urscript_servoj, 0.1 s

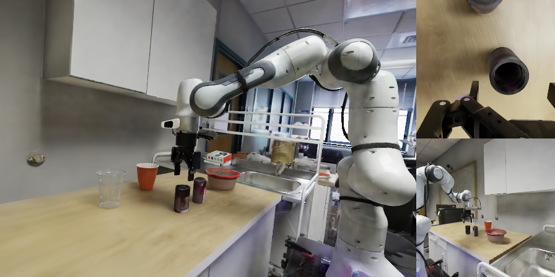R joints 20 5 -1 -116 0 121 -56, 535 181 272, -1 0 -100, -97 25 1, 82. Camera 85 741 464, 54 -84 -6, -83 -54 9
servoj([0.3426, 0.0856, -0.0153, -2.0283, -0.0082, 2.1108, -0.9766])
rq_move(18)

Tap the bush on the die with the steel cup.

servoj([0.3427, 0.0794, -0.0155, -2.0372, -0.0104, 2.1136, -0.9721])
rq_move(17)
